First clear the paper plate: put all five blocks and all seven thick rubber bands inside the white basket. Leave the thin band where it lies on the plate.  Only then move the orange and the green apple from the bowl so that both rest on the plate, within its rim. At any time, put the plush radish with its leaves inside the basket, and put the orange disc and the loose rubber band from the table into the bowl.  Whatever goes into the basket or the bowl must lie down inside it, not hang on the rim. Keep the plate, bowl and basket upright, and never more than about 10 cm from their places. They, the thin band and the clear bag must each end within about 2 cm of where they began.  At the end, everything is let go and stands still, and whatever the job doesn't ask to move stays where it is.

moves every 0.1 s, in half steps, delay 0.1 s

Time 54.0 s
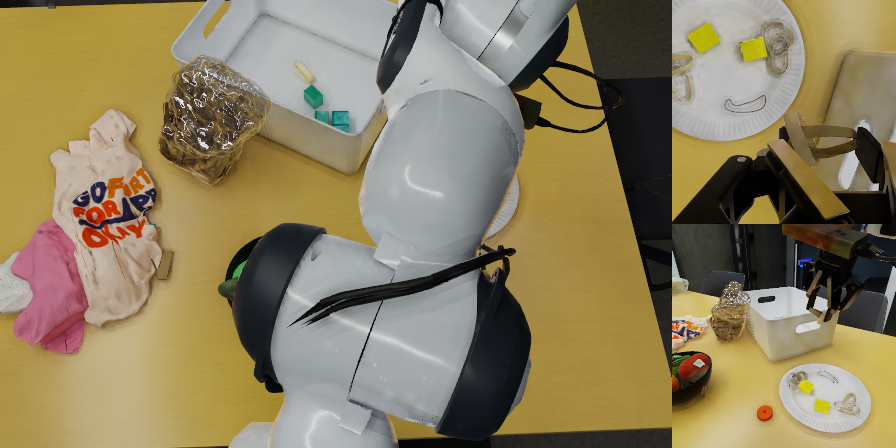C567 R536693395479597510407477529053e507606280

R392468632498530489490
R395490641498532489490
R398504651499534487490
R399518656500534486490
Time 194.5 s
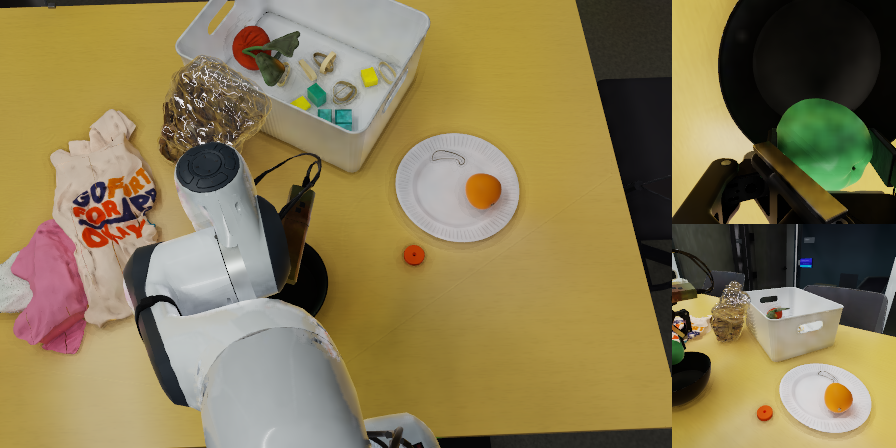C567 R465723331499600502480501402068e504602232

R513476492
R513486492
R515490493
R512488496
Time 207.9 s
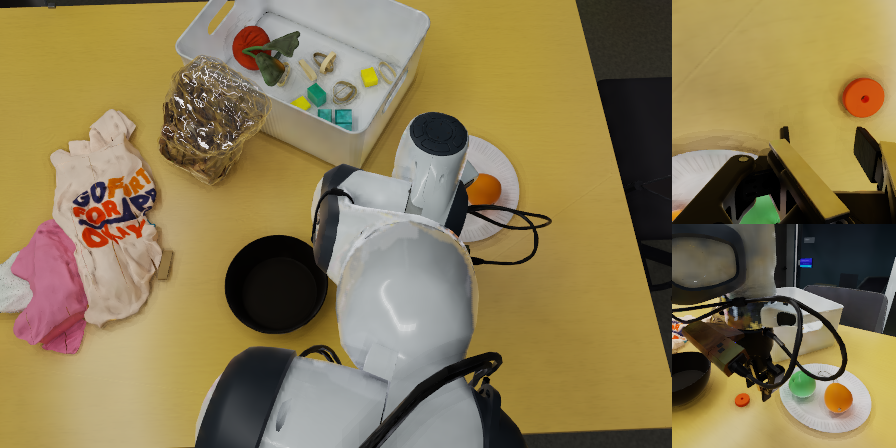C567 R526735347498600501401498515052e504600255

R431522477
R456538479
R476550486
R490554493502504497500
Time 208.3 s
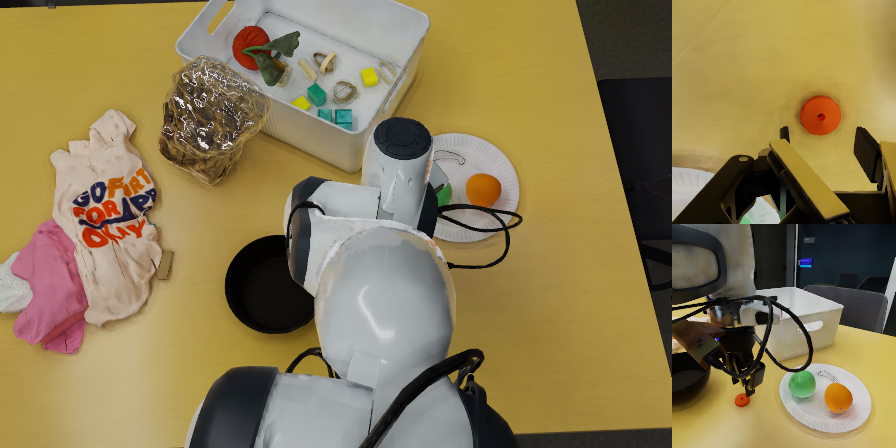C567 R518738345499600499401499515052e503600255

R496554495502506497500
R497546498
R496538499
R494524501
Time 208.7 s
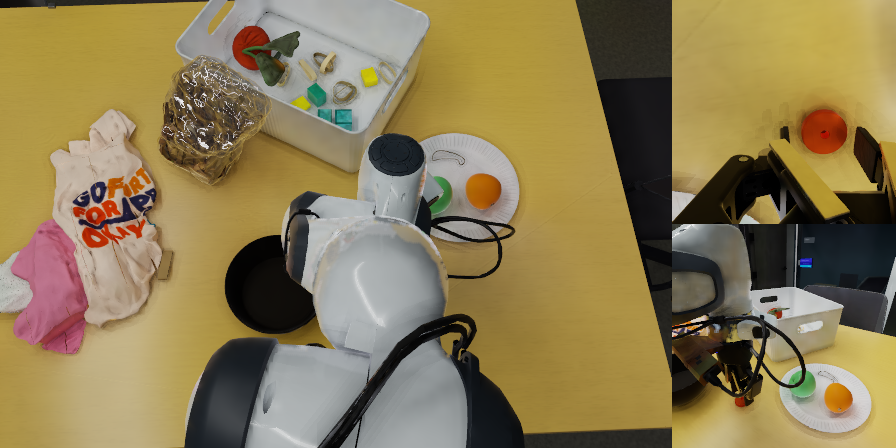C567 R518745344499600500401500516052e503600259

R494514501
R494508501
R494504501
R494504501
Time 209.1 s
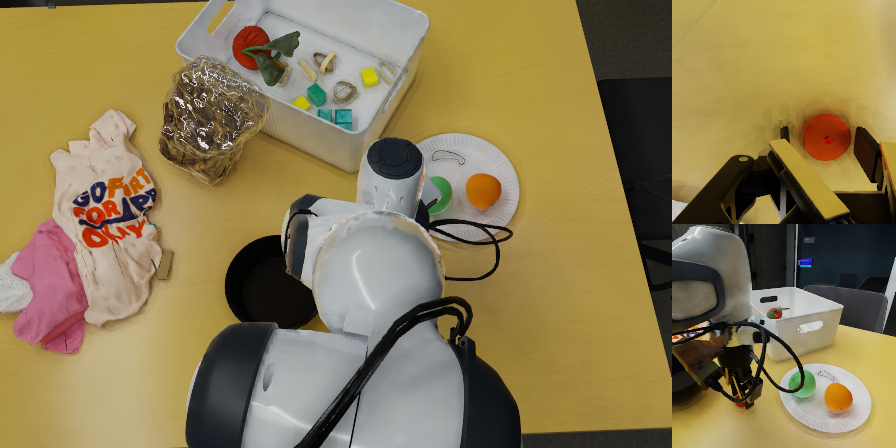C567 R518746344500600500401500516052e503600261

R494504501
R496504499
R498504499
hold
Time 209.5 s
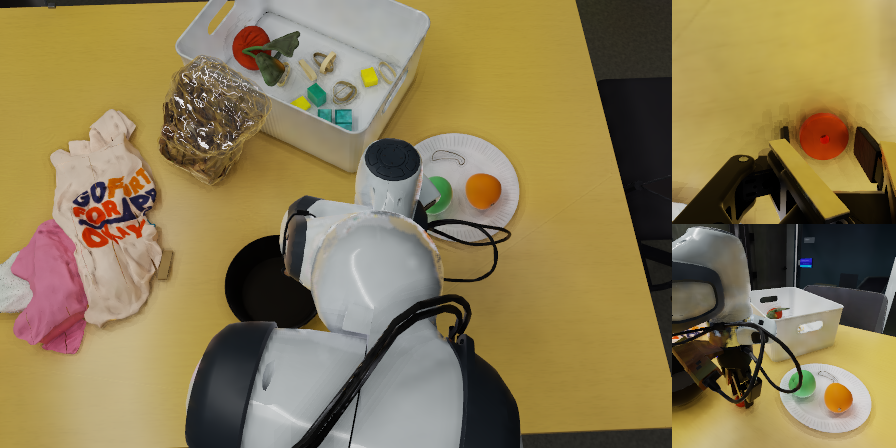C567 R518747344500600500402500517052e503600262

hold
hold
hold
hold
R500498500500498500460
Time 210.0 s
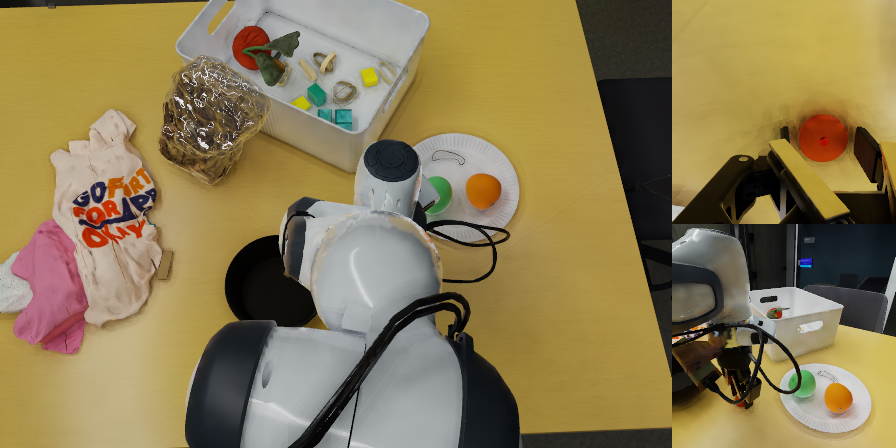C567 R518747344500600500402500518052e503601262

R500498500500498500460
R501498498500498500460
R503498499500500500461
R503498499500500500465
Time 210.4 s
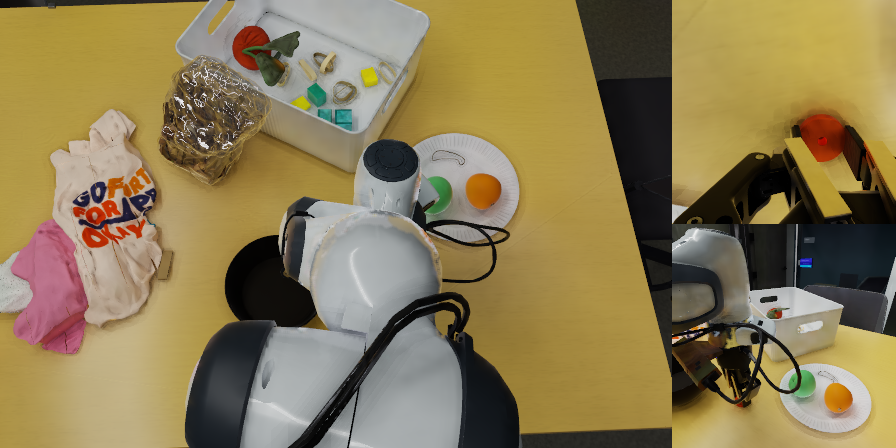C567 R517747344500600500402500517035e503600262

R503498499500500500465
R503498499500500500465
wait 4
R503476499
R503454499
R501422498
R501398496
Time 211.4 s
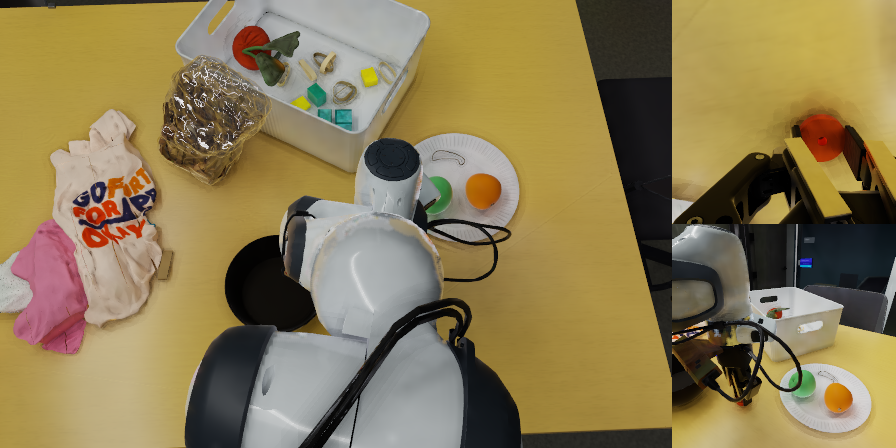C567 R518744345500600501401500517035e503600258

R499394494
R498400492
R498432489
R498460489
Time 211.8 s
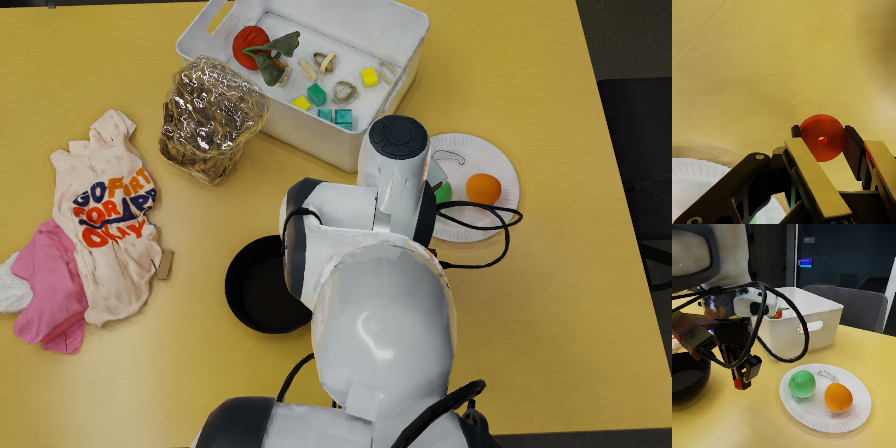C567 R518730345499600503401499517035e503600247

R498482489
R500494490494500498490
R500498490492500497490
R501498491494500498490
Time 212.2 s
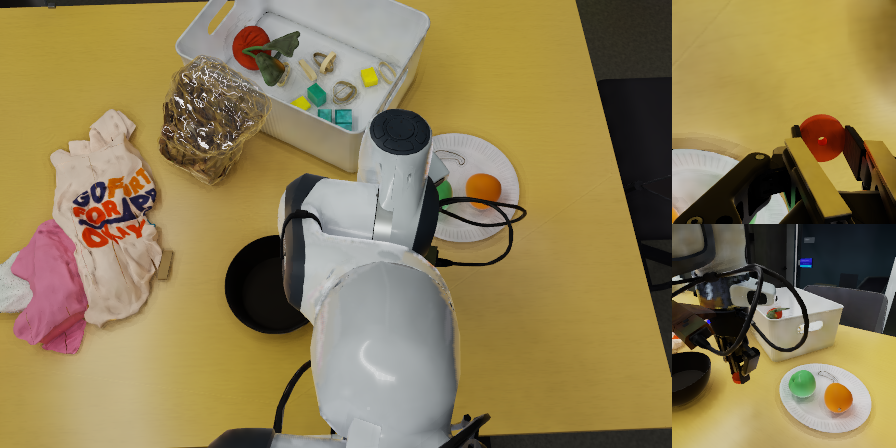C567 R518729345499600502401499517035e503600244

R501496496
R501494498
R502496501
hold
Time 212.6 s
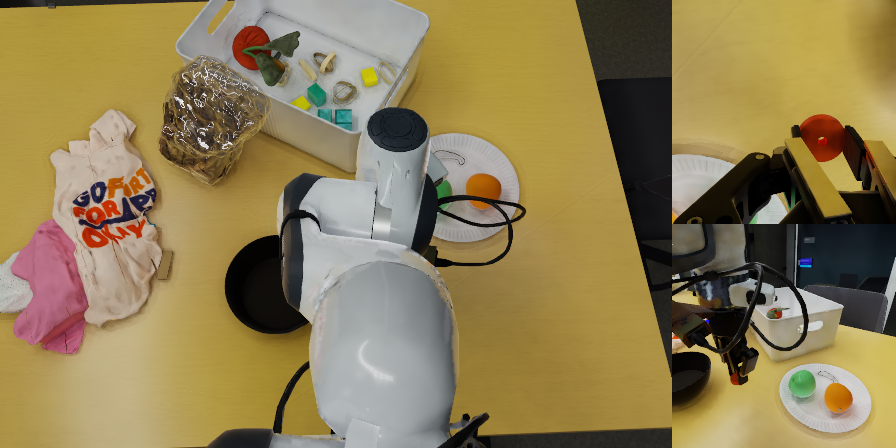C567 R518728344500600500401500517035e503600244

hold
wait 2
R493474495497494501490
R484446491496488499490
R446426472493472500490
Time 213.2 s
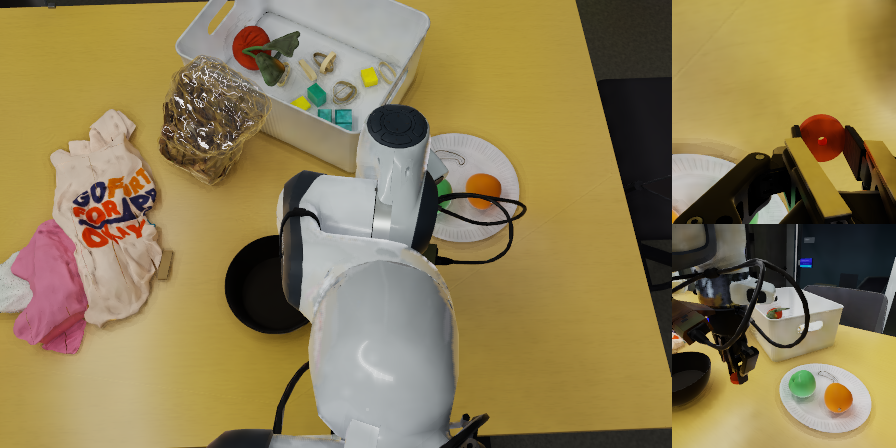C567 R517726344500600498401500516035e503601242

R409416452492456502490
R371438430489438502490
R347460416485428504490
R341510409484422506490
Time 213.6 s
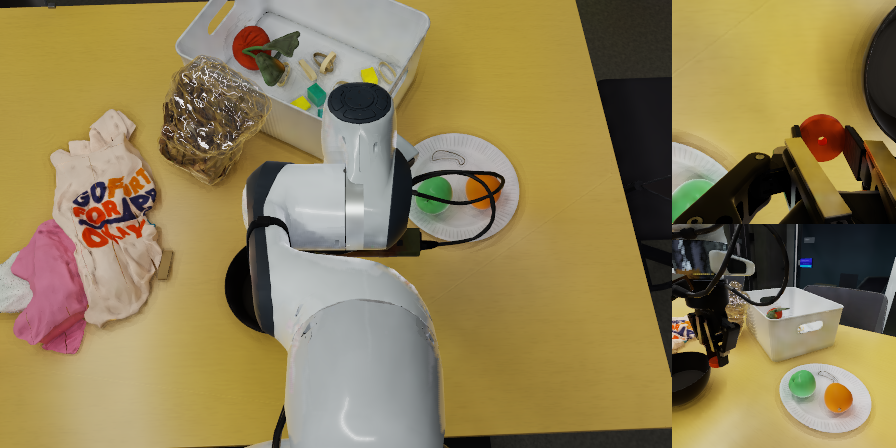C567 R503716336504600491400503492035e503602234

R344550409481420506490
R375592423482426509490
R406618439482434509490
R440618468486450510490
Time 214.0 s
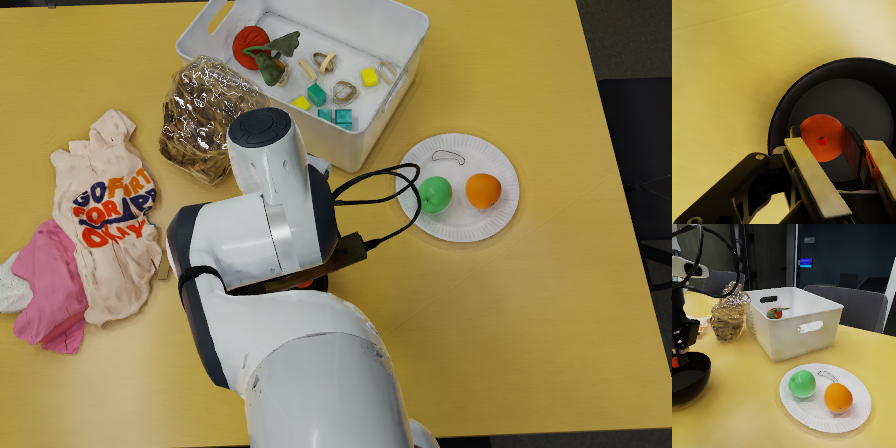C567 R484723324509598483410501457035e505602233

R460614487489462509490
R474594499492474509490
R478578504494480508490
R481560506497484508490
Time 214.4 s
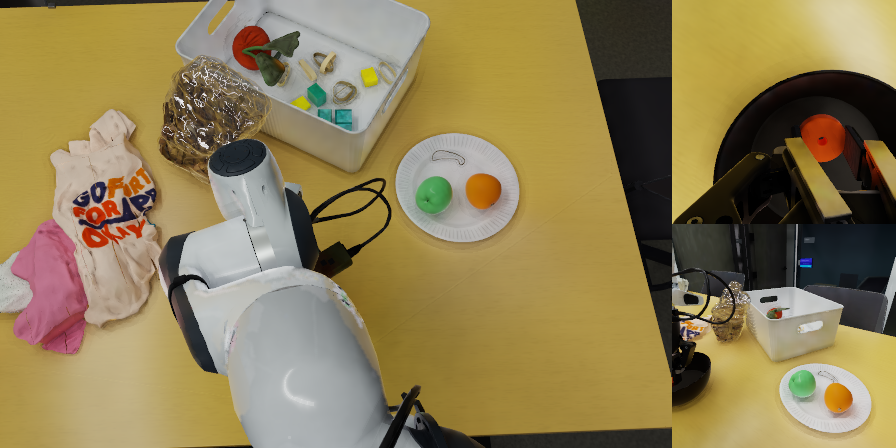C567 R482736321511597479417498444035e503600242

R481548506500488507490
R484532506502490508490
R484522506503492507490
R484516506504494508490
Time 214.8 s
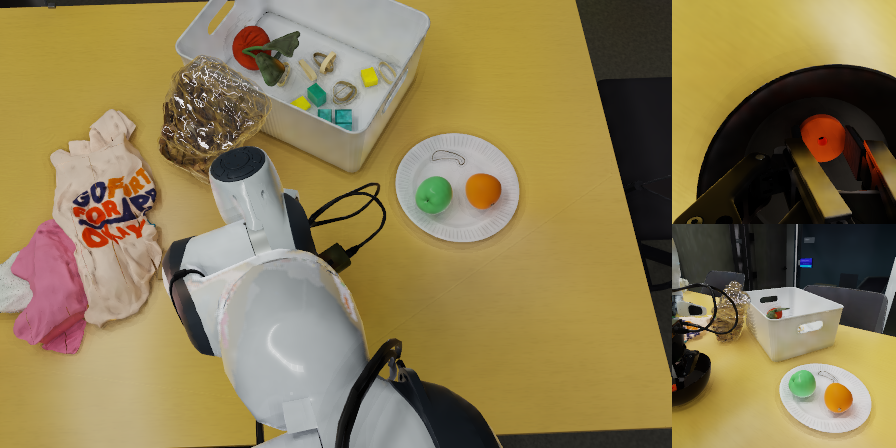C567 R481740321512597478419497442035e501600248

R484514506504494508490
R484514506504494508490
R485514504503496507490
R487512501501496506490
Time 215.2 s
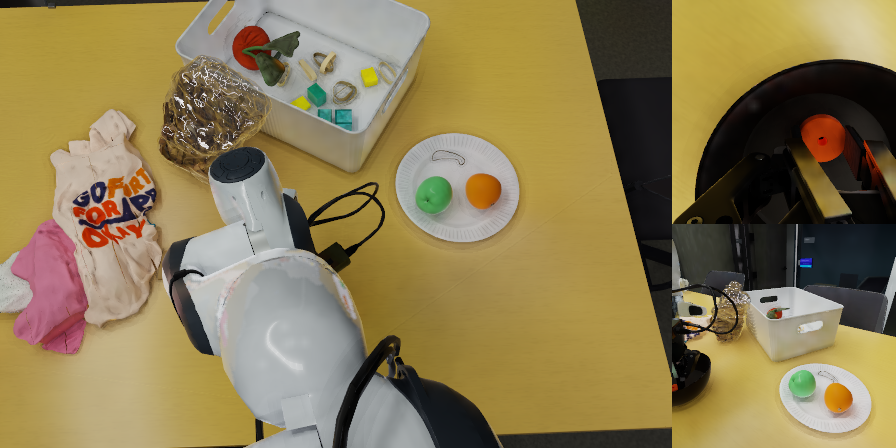C567 R480741322511597480420497440035e501600249

R491510499
R496506499
hold
hold
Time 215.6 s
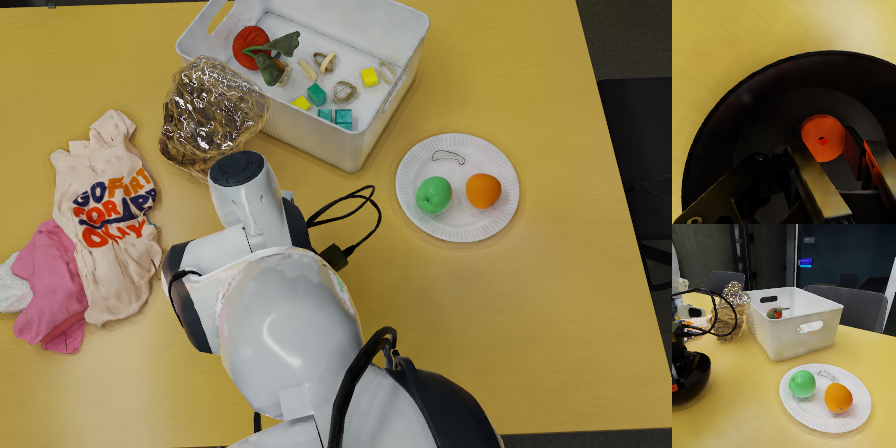C567 R479742322510597480421495439035e501600250

hold
hold
hold
hold
R500498500500502500514
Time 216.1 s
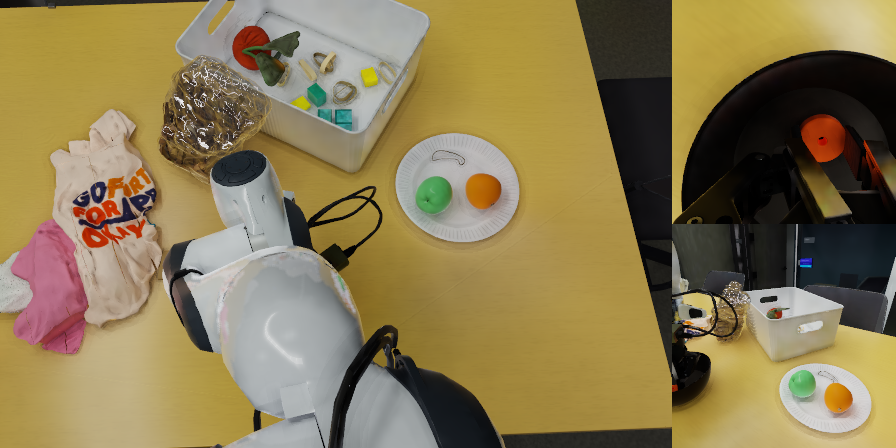C567 R479742322509597479421495439035e501600250

R500498500500502500513
R500498500500502500513
R500498500500500500507
hold
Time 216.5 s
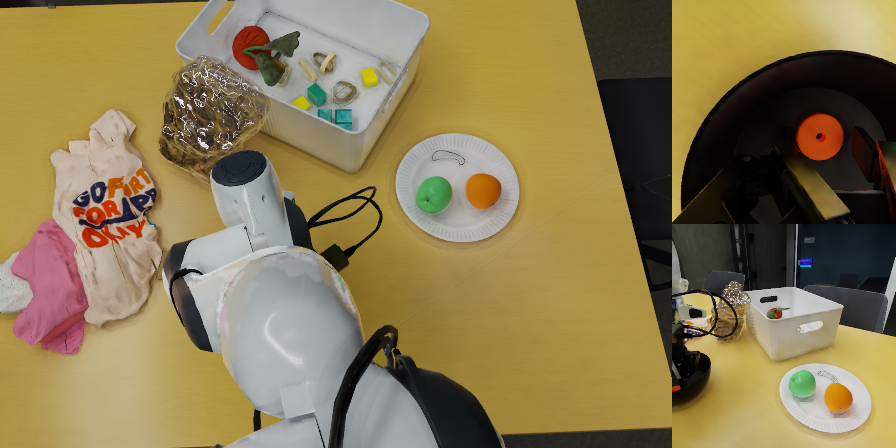C567 R479742322509597479420495440048e501600249

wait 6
R500468500
R497438501
R478392507
R460356511
R415354524500498500500
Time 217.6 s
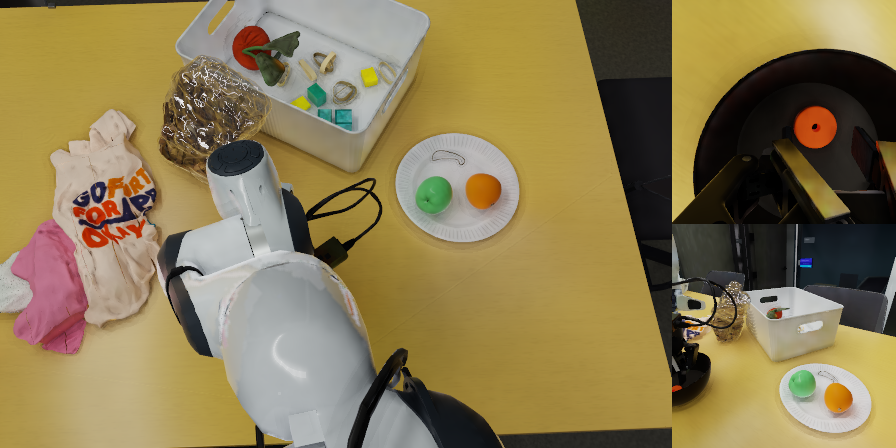C567 R477732324509598480421494439048e503600244

R381370534500496500500
R357416542505470503500
R349458546508446506500
R358492547509426508500
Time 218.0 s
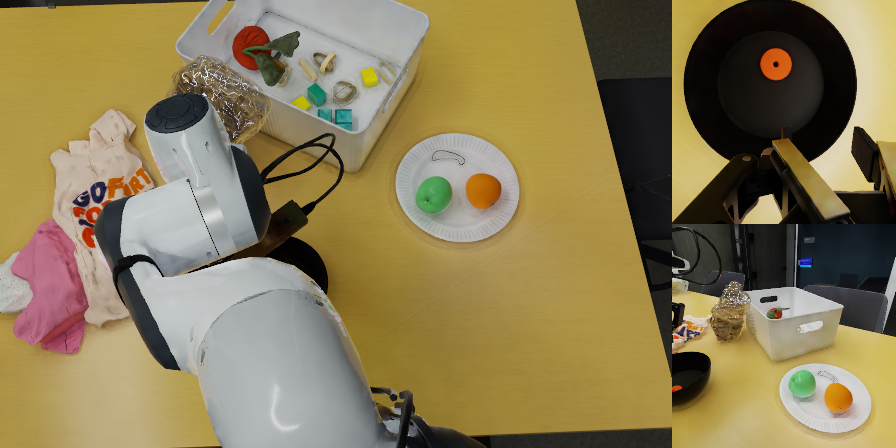C567 R458714329506599486429495430048e504601241

R365512550509414511500
R371528556511410512500
R374538559513410514500
R394554551509426511500
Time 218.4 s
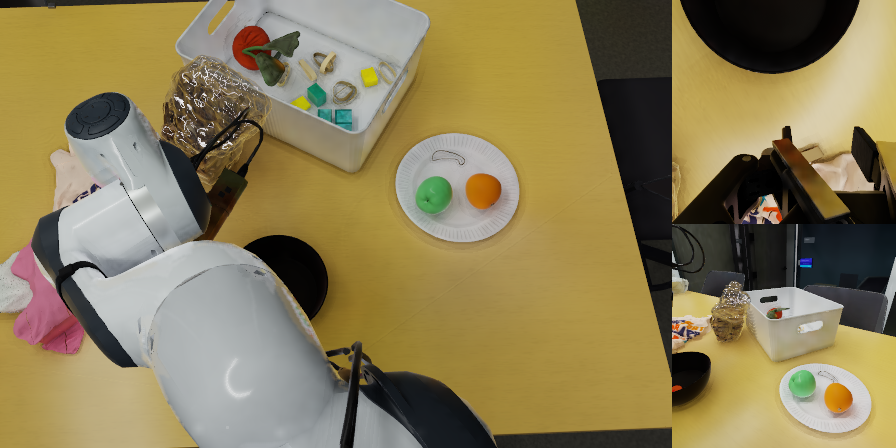C567 R437715336502600497471498404048e499600249

R417566542507442507500
R448556530505464503500
R471540521502480501500
R484522513500490500500
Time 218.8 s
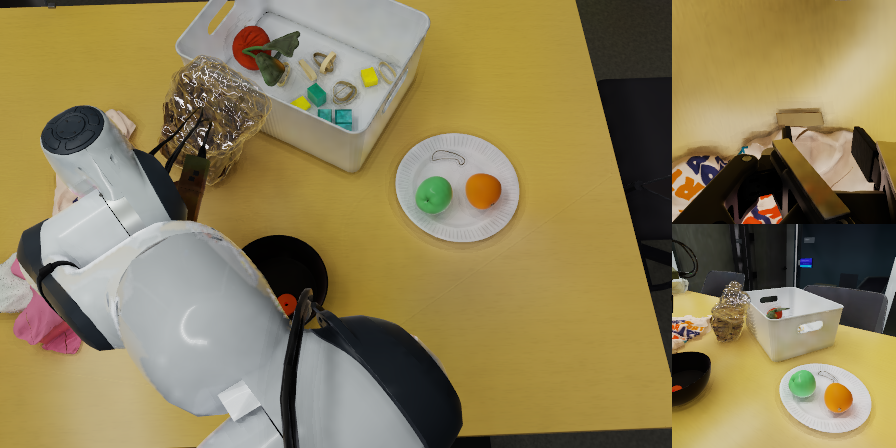C567 R430722339500600500488500401048e495600255

R488510511500494500500
R490506510
R492506509
R493508507
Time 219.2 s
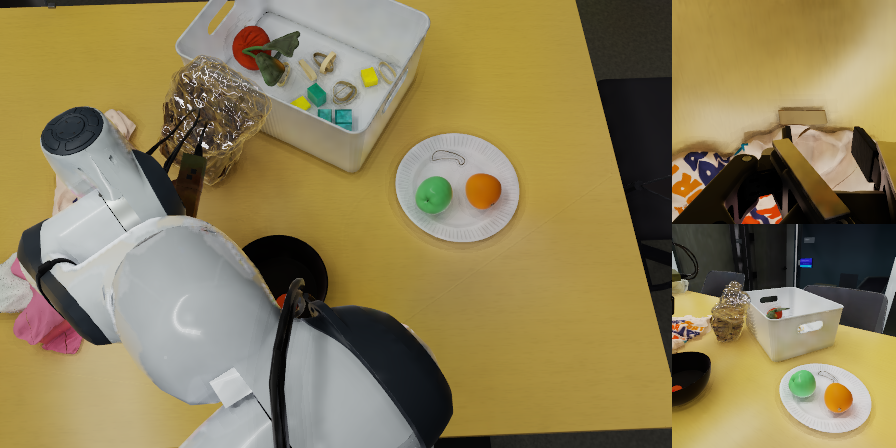C567 R429722340500600500490500401048e494600257

R494508505
R496506502
R499504502
hold
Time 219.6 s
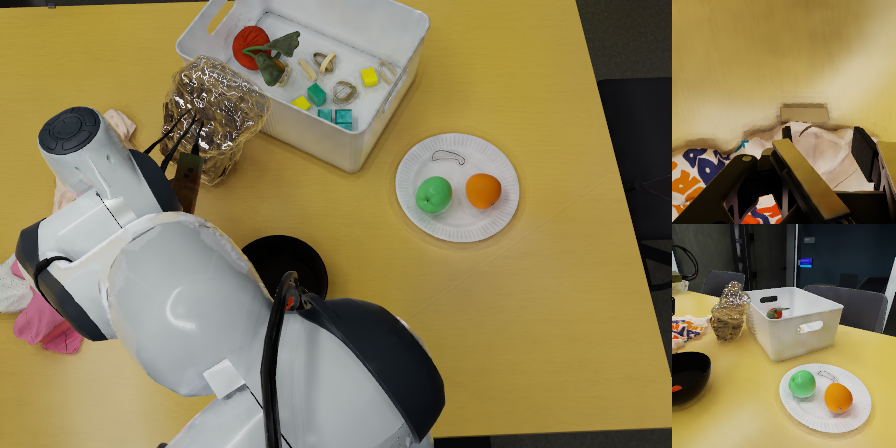C567 R428723340500600500491500400048e493600258

R503498502
R504496501
R504496501
R503498499
hold
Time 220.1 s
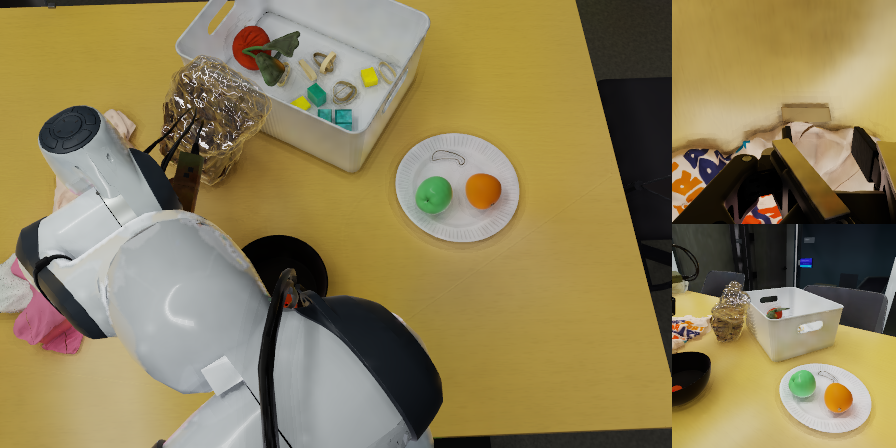C567 R429723341500600500491500400048e493600258

hold
hold
hold
R503518499502500508521
R504536501501500516521
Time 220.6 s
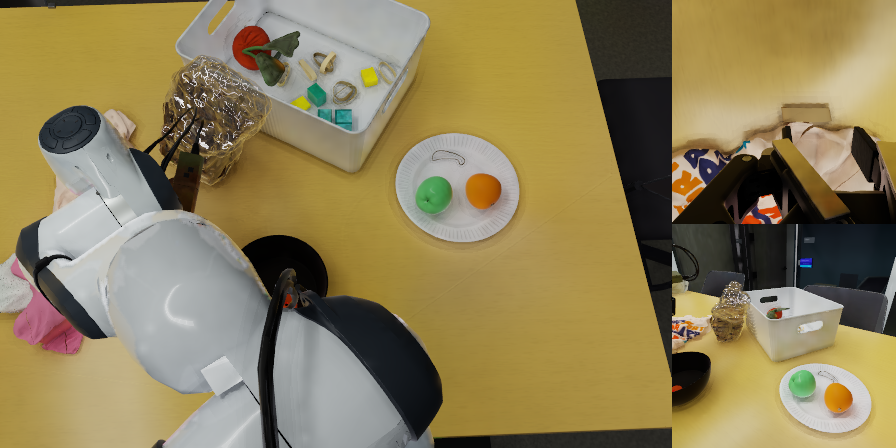C567 R428723341500600500491500400052e493600258

R507556500503500524518
R512570501503502527509
R512576501502502521500
R508578498501502516500
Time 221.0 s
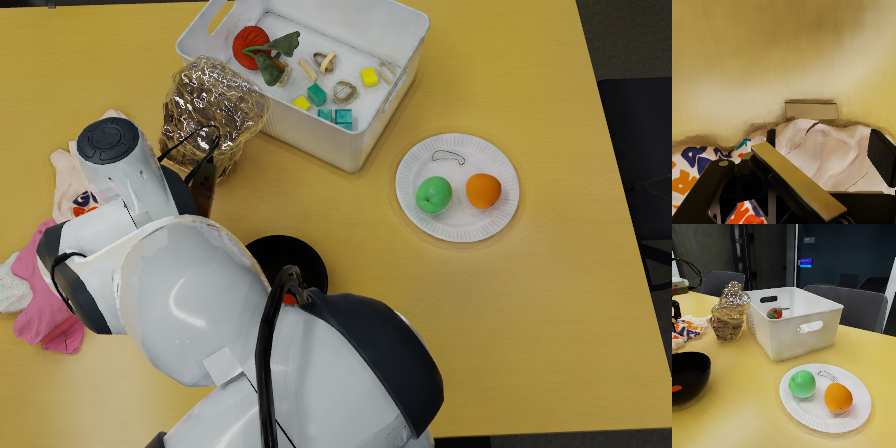C567 R428731342487599502490500400070e492601260

R499576497502500508500
R491576496
R488568496
R486562495
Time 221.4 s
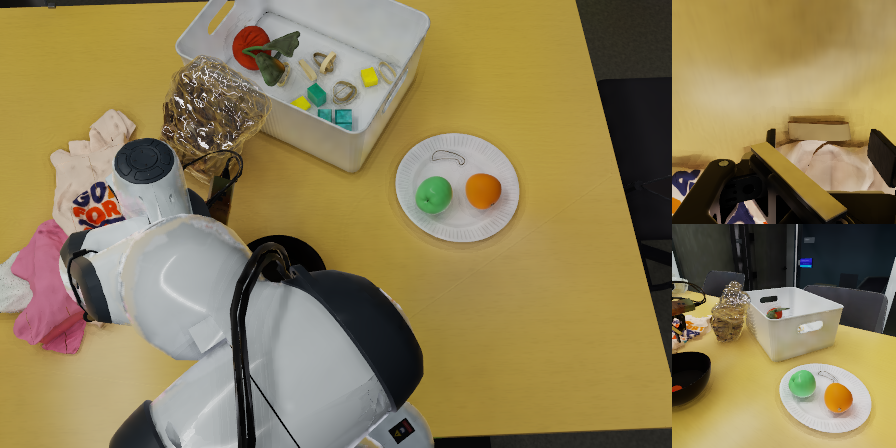C567 R429740342483598502490501401070e489602265

R490550498
R490540498
R491526499
R491516499
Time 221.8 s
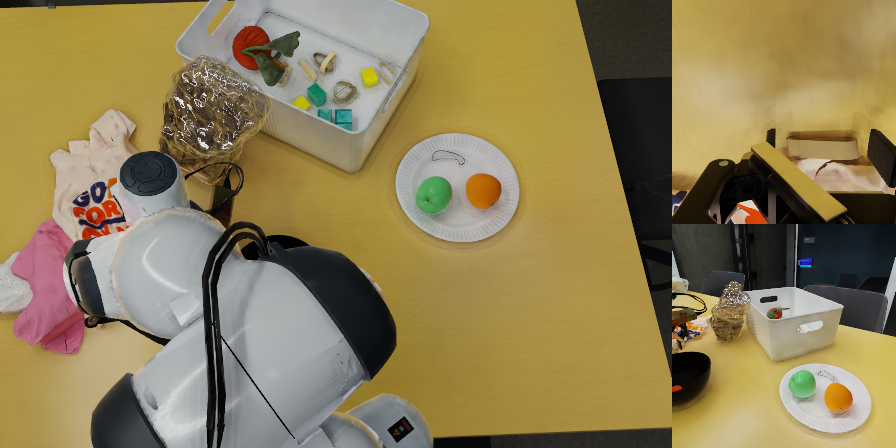C567 R428746342483599502490500401070e485603269

R491510499
R491508499
R491506499
R494506501
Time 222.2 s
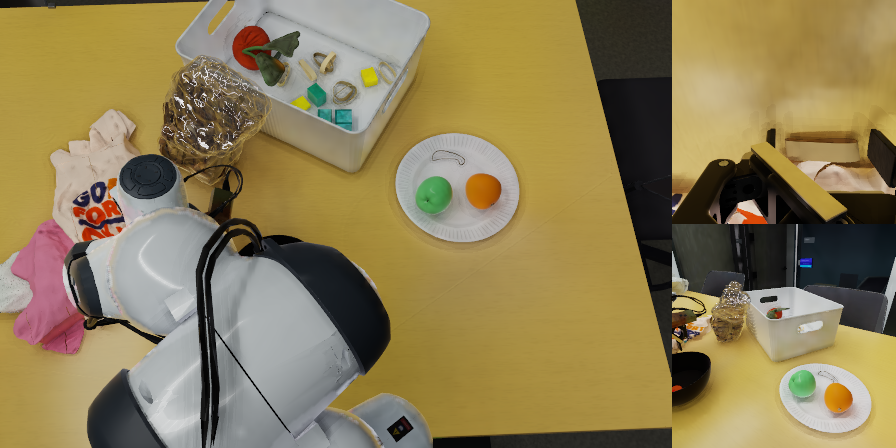C567 R427747341483598502490501400070e484603270

R501504503
R502502504
hold
hold
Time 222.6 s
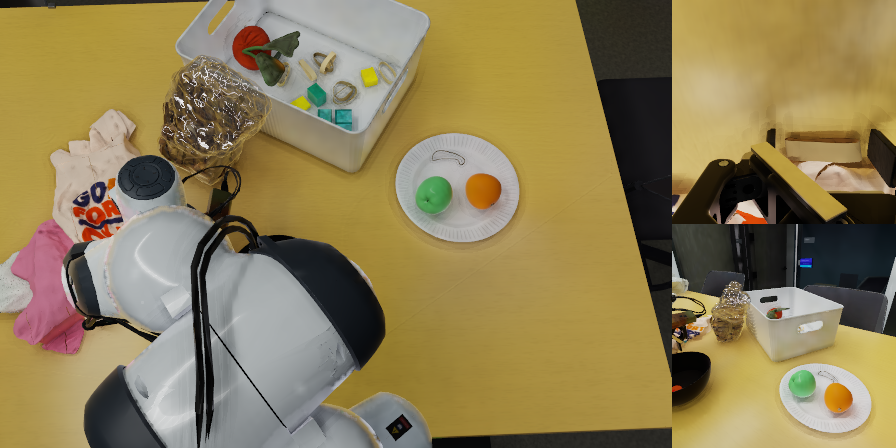C567 R427747342483599502490500401070e484604271

hold
hold
hold
R501500498500500500460
R501500498500500500460
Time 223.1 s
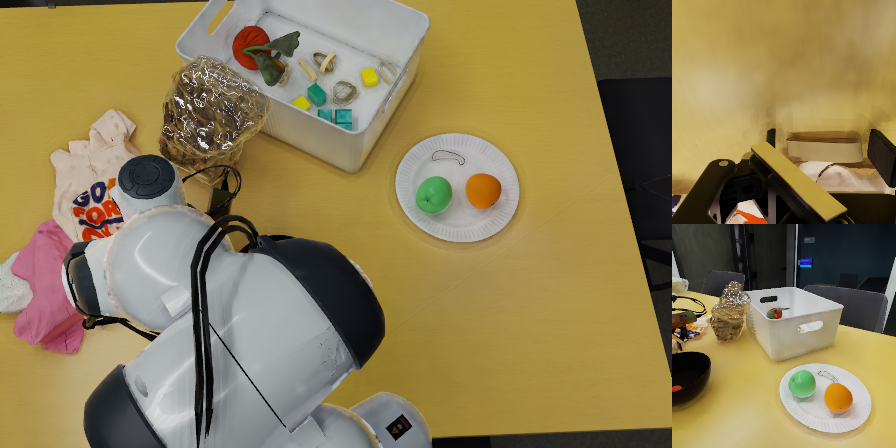C567 R427747342483599502490500401061e484604271

R501500498500500500460
R501500498500500500460
R501500498500500500460
R501500498500500500460
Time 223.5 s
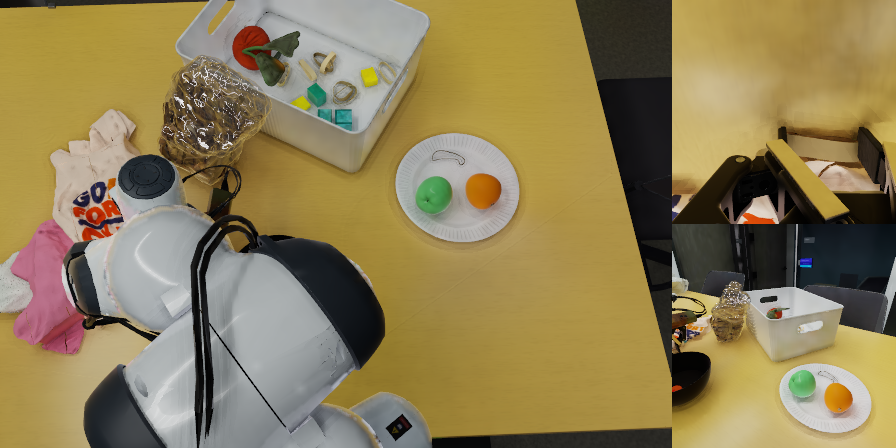C567 R427747342483599502490501401055e484604271

R501500498500500500460
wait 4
R508478498
R517458497
R522426496
R527400492
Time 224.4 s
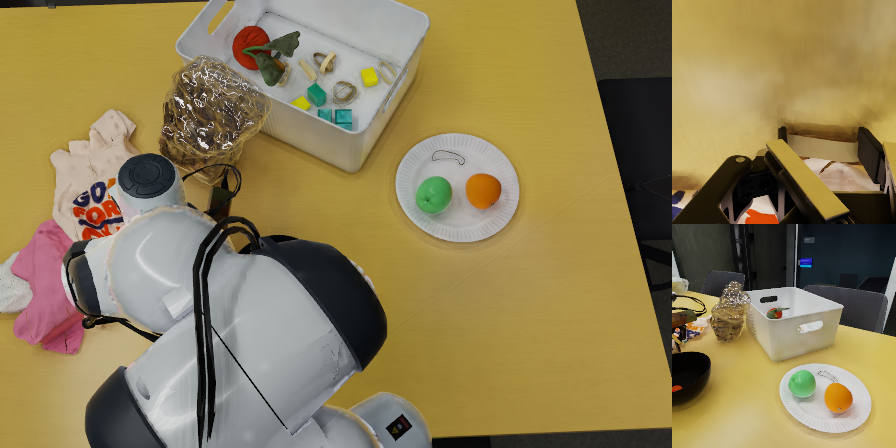C567 R427743343482598503491501400055e487602267

R531394487
R532398486
R530428484497504498490
R527458485496504495490
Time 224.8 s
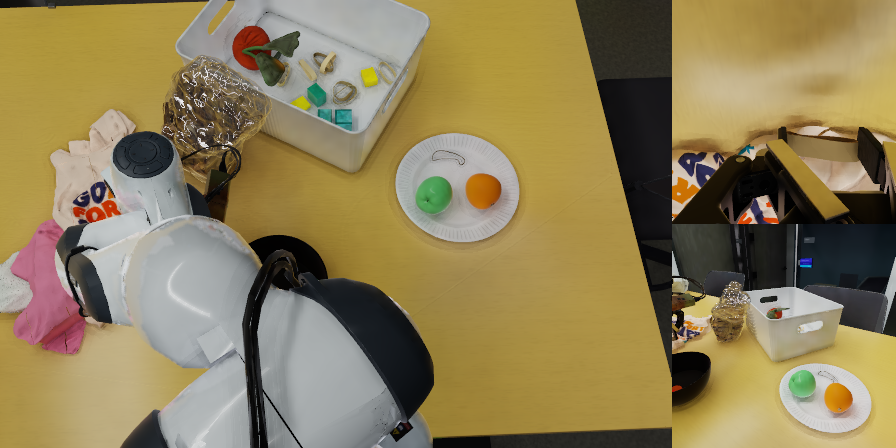C567 R428731343480598503492502400055e492601261

R525482485496504495490
R522496489496504492490
R521498490496504492490
R520498492496504495490
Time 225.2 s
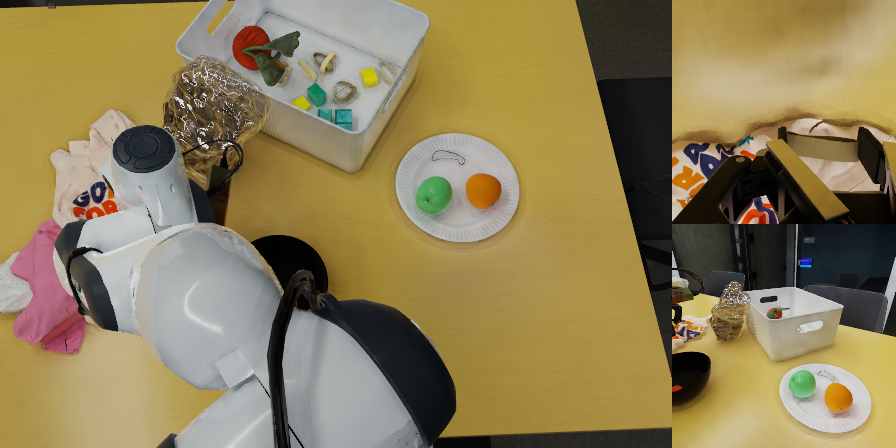C567 R429730342481598503491501400055e495600258

R515494496498504496490
R509494497
R505494496
R501496496
